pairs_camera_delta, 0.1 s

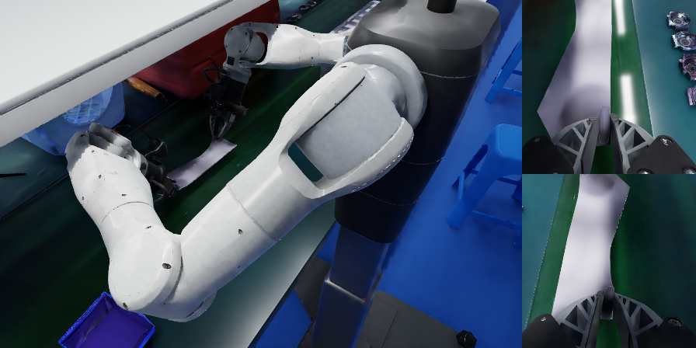R -121 -112 1057, -32 92 22, -83 -39 40, 10. L -214 36 907, 33 27 90, 81 40 -42, 9. Camera 724, 0 -72 -69

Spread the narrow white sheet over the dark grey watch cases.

R: position x=+27 y=+12 z=-8 rotation rx=+0.0 ry=-0.6 rz=-0.5 grip=-10 | L: position x=+29 y=+12 z=-11 rotation rx=+0.0 ry=-0.4 rz=-0.3 grip=-9
